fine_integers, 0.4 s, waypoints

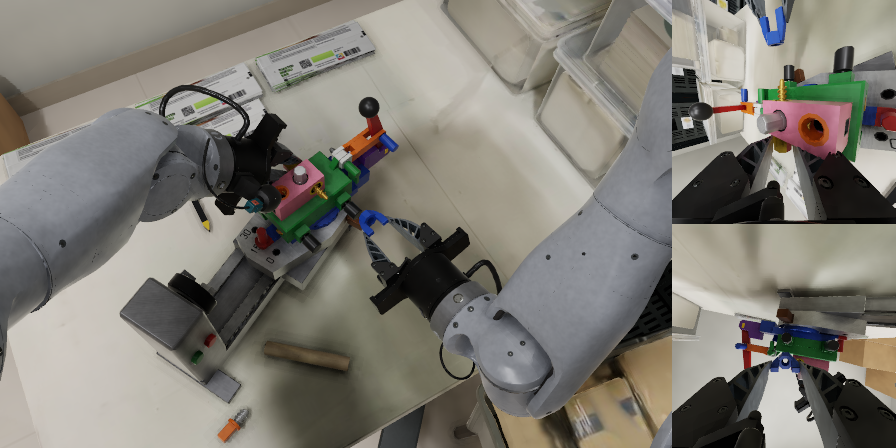R 386 -183 143, 95 12 -30, -17 97 -16, 33. L 525 -120 155, 16 -69 -70, -17 68 -71, 21. Camera 117 23 809, 41 -21 -89, -47 -89 0
38579,-18263,14258,-2689,18537,-279,3301,52533,-12036,15484,-3413,28081,-11773,2083

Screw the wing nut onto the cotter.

39674,-16514,14688,-2947,16450,518,0,52526,-12023,15498,-3423,28099,-11776,0
